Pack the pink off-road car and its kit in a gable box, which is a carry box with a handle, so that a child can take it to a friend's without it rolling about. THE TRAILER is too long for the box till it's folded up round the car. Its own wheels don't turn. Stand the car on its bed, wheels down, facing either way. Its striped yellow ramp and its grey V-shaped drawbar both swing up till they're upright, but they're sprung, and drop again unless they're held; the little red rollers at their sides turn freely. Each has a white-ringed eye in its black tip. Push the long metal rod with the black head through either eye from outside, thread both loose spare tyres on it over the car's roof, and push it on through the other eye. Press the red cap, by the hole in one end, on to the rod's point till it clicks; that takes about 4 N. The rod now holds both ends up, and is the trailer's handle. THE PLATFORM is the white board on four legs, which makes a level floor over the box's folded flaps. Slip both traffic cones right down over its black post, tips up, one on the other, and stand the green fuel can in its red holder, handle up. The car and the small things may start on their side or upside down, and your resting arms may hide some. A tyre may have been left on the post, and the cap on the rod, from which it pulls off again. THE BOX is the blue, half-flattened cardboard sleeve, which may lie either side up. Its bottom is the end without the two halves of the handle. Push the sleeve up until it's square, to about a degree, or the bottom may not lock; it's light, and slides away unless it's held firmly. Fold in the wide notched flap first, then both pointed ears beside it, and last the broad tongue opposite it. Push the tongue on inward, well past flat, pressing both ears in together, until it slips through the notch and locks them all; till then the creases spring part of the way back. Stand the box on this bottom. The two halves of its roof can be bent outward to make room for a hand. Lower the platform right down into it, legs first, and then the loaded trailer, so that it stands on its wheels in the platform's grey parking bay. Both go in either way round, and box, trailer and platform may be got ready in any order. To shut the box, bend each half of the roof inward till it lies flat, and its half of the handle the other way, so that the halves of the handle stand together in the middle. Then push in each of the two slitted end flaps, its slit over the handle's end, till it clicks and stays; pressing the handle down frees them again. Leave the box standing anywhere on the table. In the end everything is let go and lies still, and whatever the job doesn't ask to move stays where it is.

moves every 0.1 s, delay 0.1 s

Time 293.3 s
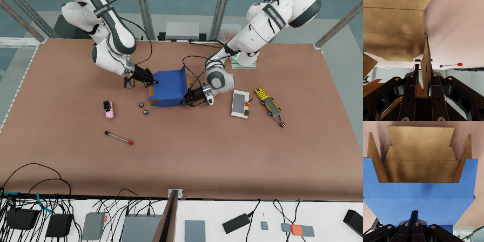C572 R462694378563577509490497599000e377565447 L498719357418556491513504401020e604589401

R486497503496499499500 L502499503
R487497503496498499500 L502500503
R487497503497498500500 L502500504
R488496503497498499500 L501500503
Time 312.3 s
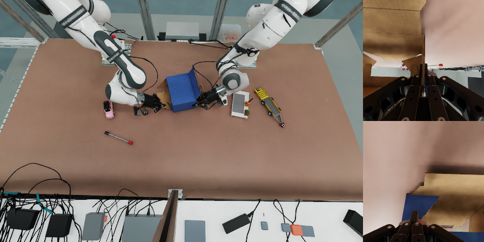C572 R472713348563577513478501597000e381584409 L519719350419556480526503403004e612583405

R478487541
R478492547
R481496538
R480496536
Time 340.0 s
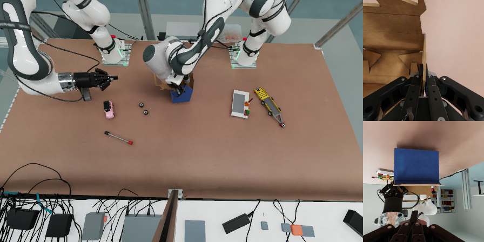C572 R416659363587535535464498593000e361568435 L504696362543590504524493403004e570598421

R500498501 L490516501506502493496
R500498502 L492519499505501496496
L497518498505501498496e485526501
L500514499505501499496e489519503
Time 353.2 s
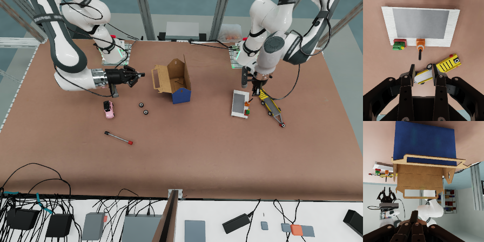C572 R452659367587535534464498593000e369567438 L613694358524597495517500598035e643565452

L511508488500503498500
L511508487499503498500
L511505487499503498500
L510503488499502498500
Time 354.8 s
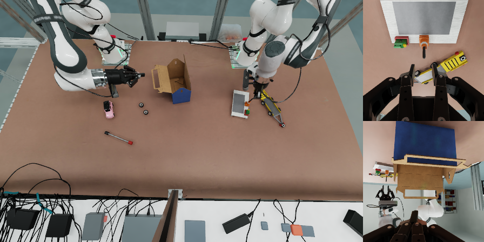C572 R451659367587535534464498593000e369567438 L616697355526596494521501598035e640564449

L498499501
L498499501
L499499501
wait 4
L501511502
L502523502
L502532502
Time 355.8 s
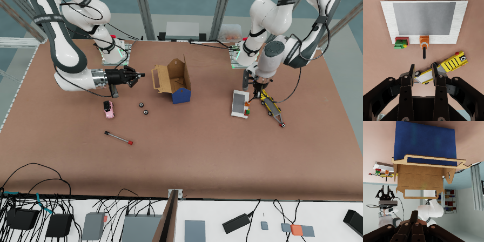C572 R452659367587535534464498593000e369567438 L616697355526596494521501598035e639564448

L502539503
L502537503
L501531503
L500521503501499500496
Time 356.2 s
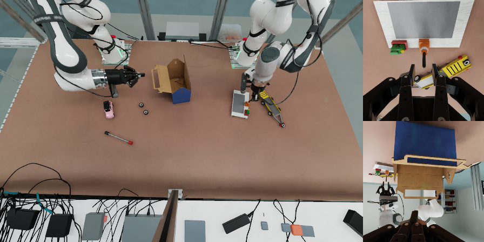C572 R452659367587535534464498593000e369567438 L617705355526596493522501598035e634564444

L499513503
L498508503500498502500
L497505502500498503500
L497504502500497503500
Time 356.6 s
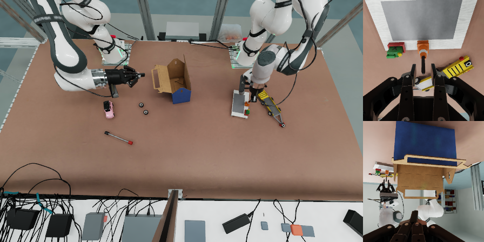C572 R452659367587535534464498593000e369567438 L617709355528596494523500597031e630565441

L497504502500497503500
L497504503500498503500
L497504504
L498504504
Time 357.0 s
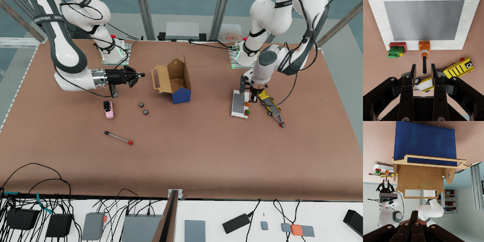C572 R452659367587535534464498593000e369567438 L617709354526596494521501598031e630565441

L498503504
L499502502500500500494
L500501501500500500494
L500500500500500500494
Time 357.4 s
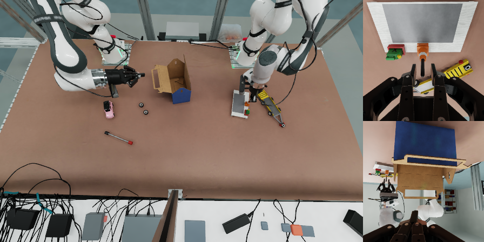C572 R452659367587535534464498593000e369567438 L616710355525597494521501598028e630565441

hold
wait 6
L500499499500500500494
L500499499500500500494
L500499499500500500495
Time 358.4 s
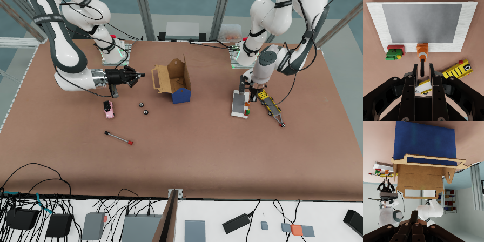C572 R452659367587535534464498593000e369567438 L616710356525597494521500598022e630565441

L500499499
L500499499
L501499499
L501499499
L501499499
L501499499
L501499499
L501499499500500500481
L501499499500500500481
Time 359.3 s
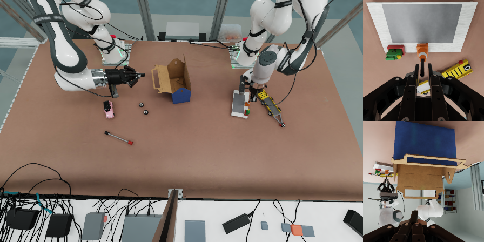C572 R452659367587535534464498593000e369567438 L616710356525597494521500598019e630565441

L501500500500500500482
L500500500500500500493
L500500500500500500493
L500500500500500500493
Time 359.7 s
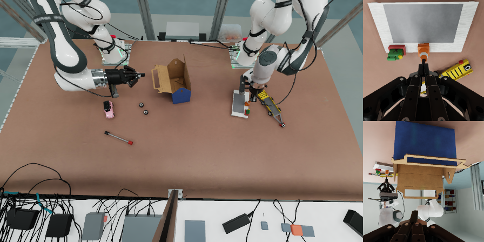C572 R452659367587535534464498593000e369567438 L617710355525597494521501598008e630565441

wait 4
L500488500
L500477500
L491459502501499500493
L481443505501498500493
L468431509500497502493
L461425512500496502493
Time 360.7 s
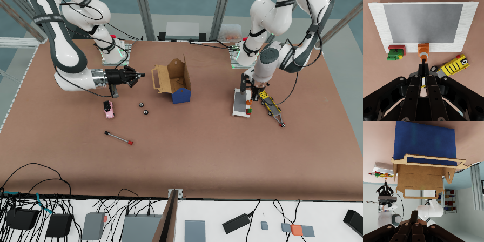C572 R452659367587535534464498593000e369567438 L615701355527596496519499598008e634564445

L458424514500495502493
L458425514500494502493
L459426512500493501493
L460428511499493500493
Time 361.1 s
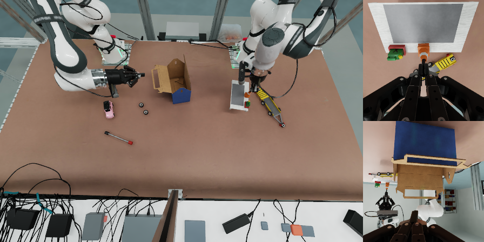C572 R452659367587535534464498593000e369567438 L603680358525597498517497599008e643565453

L461428510499493499493
L461428510500492499493e492498505
L459430510500492499493e485497501
L457432510500492499493
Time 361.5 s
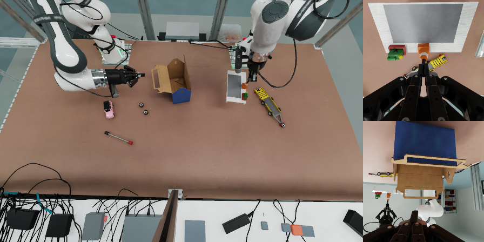C572 R452659367587535534464498593000e369567438 L590659361523597501513496599008e644565455

L451441509500491498493
L445449509500490497493
L445464508500491496493
L446476507500492495493
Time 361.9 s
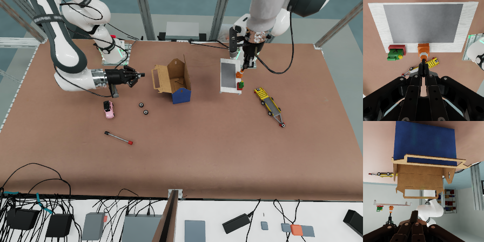C572 R452659367587535534464498593000e369567438 L576641365521598503508496600008e639564454

L450484506500492495493
L465489503500493495493
L466491504500493496493
L464492506500493497493
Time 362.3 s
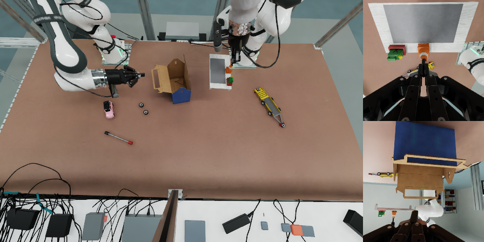C572 R452659367587535534464498593000e369567438 L561637368522597504505494600008e629563450

L458492509500492497493
L467492507499493497493
L464493507499493496493
L462494507500493497493
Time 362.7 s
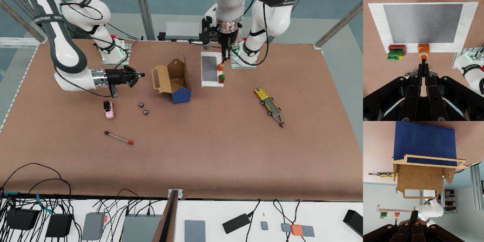C572 R452659367587535534464498593000e369567438 L550636371522597506502493600008e622564447

L457494509500493497493
L466494506499493497493
L464494506499493496493
L462494507499493496493
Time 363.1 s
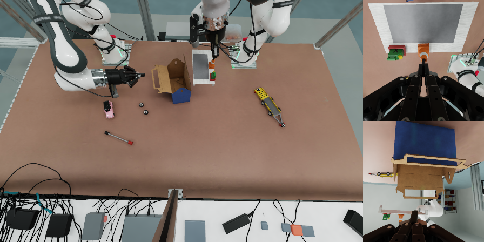C572 R452659367587535534464498593000e369567438 L539635374522597508499492600008e615565445

L457494508500493497493
L465495506499493497493
L463495506499493497493
L461495506499493497493
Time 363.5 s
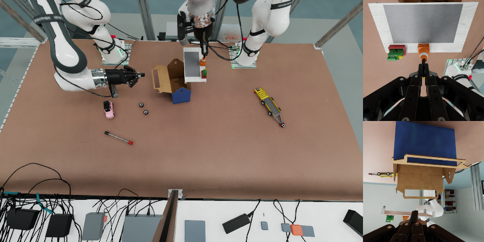C572 R452659367587535534464498593000e369567438 L527635377522597509497491600008e606567442

L457494508499492497493
L465494506499493497493
L463496506499493496493
L461496506499493497493
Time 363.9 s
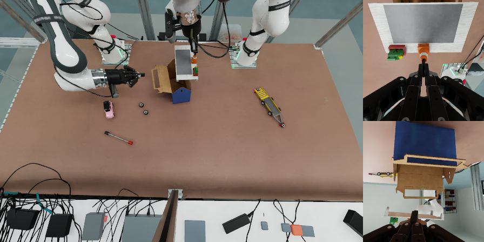C572 R452659367587535534464498593000e369567438 L516634380522597511494490599008e598571440

L456496507499492497493
L464497505499493497493
L466507505499493497493
L467516505499492497493
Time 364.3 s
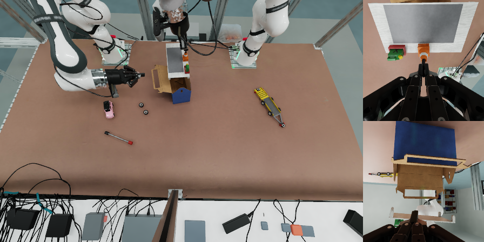C572 R452659367587535534464498593000e369567438 L504634383522597512492489599008e588576437

L466523507499491497493
L475532507499492497493
L484538506499492497493
L492538504499492498493e498503496
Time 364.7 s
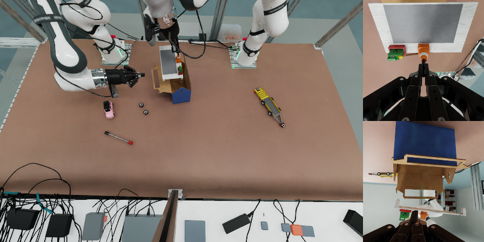C572 R452659367587535534464498593000e369567438 L496642386523596514488488599008e581581435

L505532504499493498493e510493500
L515525503499494499493
L520515500498495499493
L523509500497495499493
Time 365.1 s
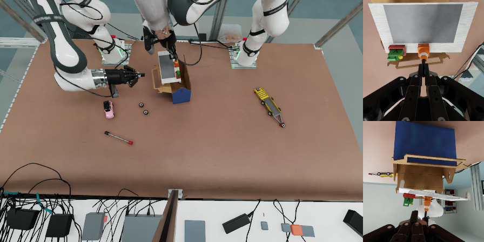C572 R452659367587535534464498593000e369567438 L493653388524596516486487598008e580582435

L524505502497496499493
L523505502496496499493
L522505502496496499493
L520506501496497498493
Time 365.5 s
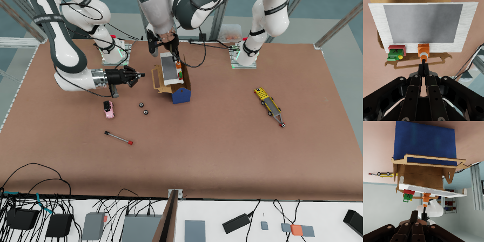C572 R452659367587535534464498593000e369567438 L496655388523596517485486598008e583580435

L519506500496497498493
L517507499496497498493
L517507498496497498493
L515504498496497498493
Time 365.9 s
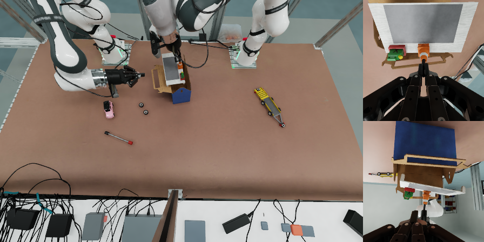C572 R452659367587535534464498593000e369567438 L499658389523596518484486598008e585578436

L514501497495497498493
L512498497495497499493
L512497497495497499493
L512497497495497498493
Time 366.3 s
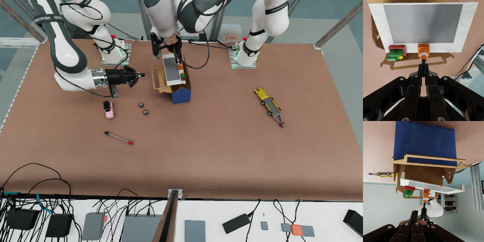C572 R452659367587535534464498593000e369567438 L499659389523596518484486598008e586578437

L512498497496497498493
L510498497496498498493
L507499497497499499493
L504500498
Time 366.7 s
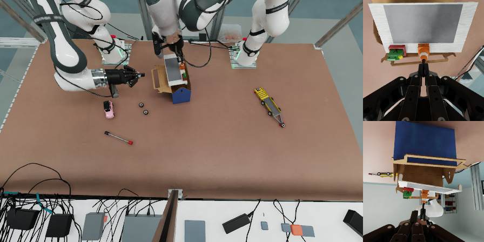C572 R452659367587535534464498593000e369567438 L502658389523596515482489598008e588576437

L501500498
hold
L499501499
L498501499
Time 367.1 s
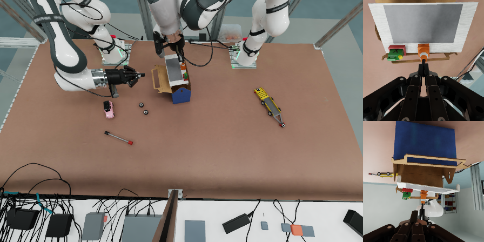C572 R452659367587535534464498593000e369567438 L503658389524596514482490598008e589576438

L498501499
L498501499
L498501499
L498501499
L498501499
L498501499
L498501499
L498501499
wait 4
L499498499
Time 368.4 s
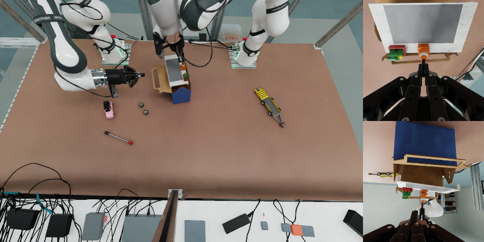C572 R452659367587535534464498593000e369567438 L503659389524596514482490598008e589576438

L499498499
hold
hold
hold
hold
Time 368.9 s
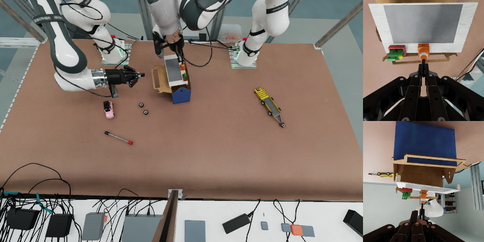C572 R452659367587535534464498593000e369567438 L502658388523596514482490598008e588576437

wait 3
L503501501
L505502501
L507503500500500501493
L508505500
L508508501
L508511502
L507513502
L506514503
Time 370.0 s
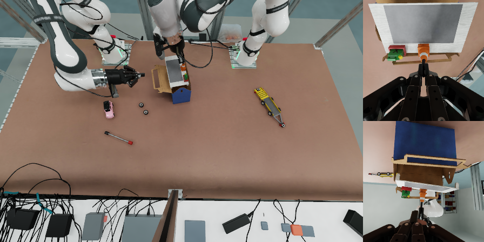C572 R452659367587535534464498593000e369567438 L503660388524596515481490598008e588576437

L506514502
L506514502
L506511500
L506508498
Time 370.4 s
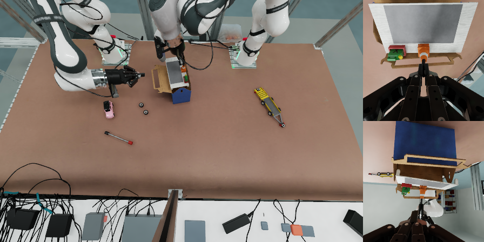C572 R452659367587535534464498593000e369567438 L503663388524596515481490598008e588576437

L506505496
L506504494
L506504496498502502493
L505505499497502502493
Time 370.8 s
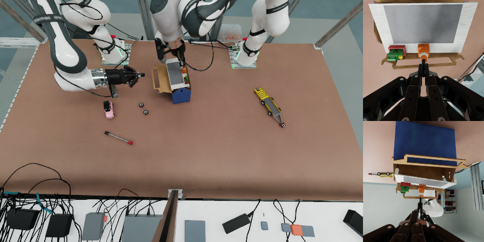C572 R452659367587535534464498593000e369567438 L504664387524596515480490598008e588576437

L505506502497502501493
L505506505496502501493
L505505507495502501493
L504505508495502501493
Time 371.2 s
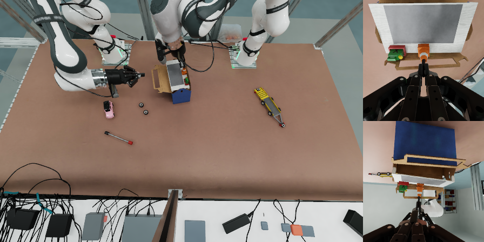C572 R452659367587535534464498593000e369567438 L504665386524596512481492598008e588576437

L505504510495501501493
L506502510495500501493
L507502510494499501493
L508501510494499501493
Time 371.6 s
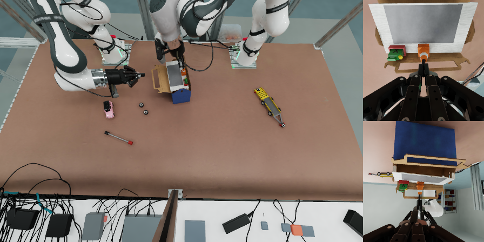C572 R452659367587535534464498593000e369567438 L503667386525596508483496598008e588576438

L508502510495499501493
L508503511497499501493
L508505511497499501493
L508506510
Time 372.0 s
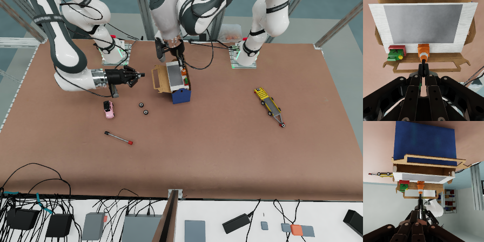C572 R452659367587535534464498593000e369567438 L504667387526596506483499599008e589575439

L508504509
L508502508
L508500508
L507499507
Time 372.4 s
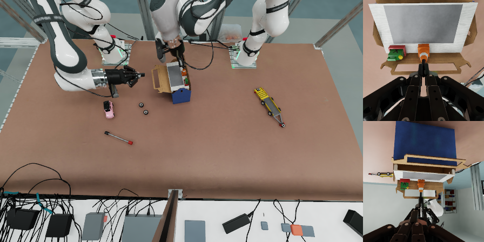C572 R452659367587535534464498593000e369567438 L504669388526596505483499599008e589575439

L507499507
L508499507
L509501506
L507504504
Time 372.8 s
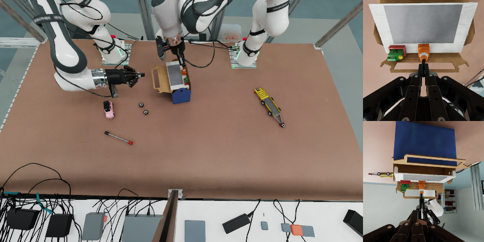C572 R452659367587535534464498593000e369567438 L504668389524597504483501598008e591574440

L504505501
L501505499
L499503498
L498501498
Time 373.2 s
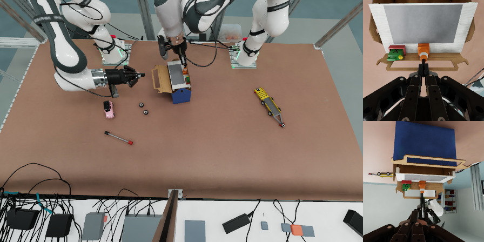C572 R452659367587535534464498593000e369567438 L506668390524597504482501598008e593572441

L498500498
L498500498
L498500498
L497500498
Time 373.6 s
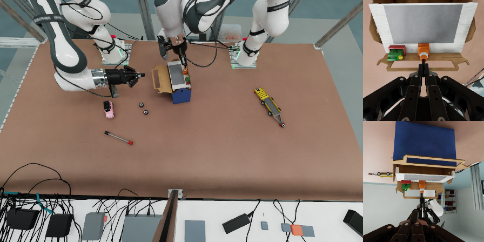C572 R451659367587535534464498593000e369567438 L506669390524597504482501598008e593573441

L497500499
L497500499
L497500499
L497500499
L498500499
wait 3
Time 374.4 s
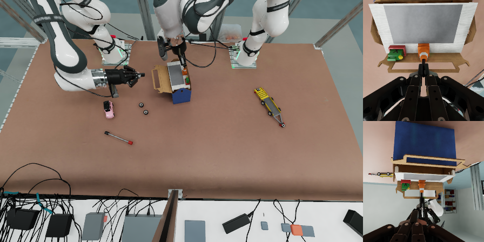C572 R451659367587535534464498593000e369567438 L505669389524597503482501598008e592573441

L502499501
L502499501
hold
hold
